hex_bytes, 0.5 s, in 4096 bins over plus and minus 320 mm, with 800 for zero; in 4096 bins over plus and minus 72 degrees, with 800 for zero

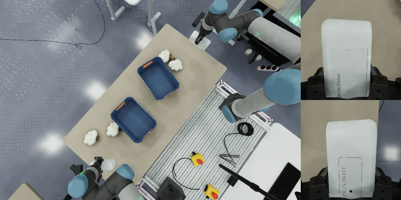R 333 913 545, 0 100 -1, 63 1 78, 43. L -290 914 -261, 1 100 0, -6 0 100, 43. Camera 1071, 0 99 14, 100 0 0

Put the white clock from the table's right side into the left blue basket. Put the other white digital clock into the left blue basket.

7FE8047FF800800800F59802804801800800800F6B
